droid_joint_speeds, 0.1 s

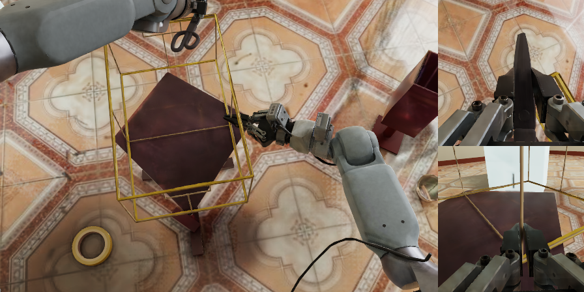R joints -28 70 -9 55 28 10 -60, 574 46 319, 21 96 -17, 98 -21 1, 5. L joints 134 64 -80 -69 -142 24 -21, 763 138 462, 61 -17 -77, -13 -99 11, 16. Camera 127 4 1186, 39 6 -92, 14 -99 0

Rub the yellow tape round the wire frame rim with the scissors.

[0.01, 0.00, 0.00, -0.01, 0.00, 0.00, 0.00, 1.00, 0.05, 0.06, 0.01, 0.20, 0.23, 0.16, 0.39, 1.00]
